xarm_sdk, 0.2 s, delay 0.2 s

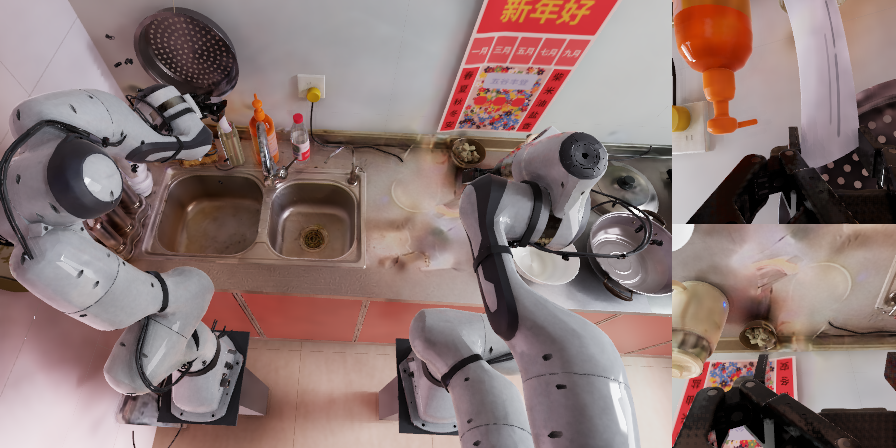R 347 -365 405, 49 -1 -87, 0 100 -1, 88. L 687 349 286, 84 -34 -42, 41 91 8, 47. Camera -177 -23 1112, 49 0 -87, 4 -100 2
right.set_servo_cartesian([346.9, -364.5, 405.0, -179.6, 29.5, -179.8])
right.set_gripper_position(850)
left.set_servo_cartesian([687.3, 349.5, 285.5, 169.9, 64.5, 146.5])
left.set_gripper_position(454)

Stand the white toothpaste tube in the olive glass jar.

left.set_servo_cartesian([688.5, 348.8, 243.8, 171.2, 64.3, 146.9])
left.set_gripper_position(66)
